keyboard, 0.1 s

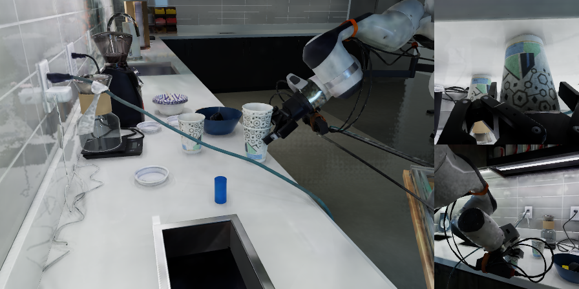R 126 371 944, -78 61 -16, 21 0 -98, 84. Camera 443, 0 39 92, 100 0 0

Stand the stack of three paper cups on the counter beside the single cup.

> x1
